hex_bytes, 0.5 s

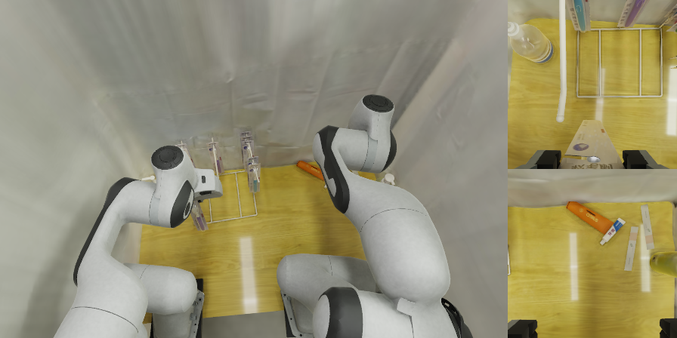R 283 779 435, 1 100 -2, 100 0 8, 78. L -197 812 329, -2 100 4, 99 1 15, 41. Camera 1126, 0 88 48, 100 1 0

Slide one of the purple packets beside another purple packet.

800800800800800800000805AA17F680290C80888C
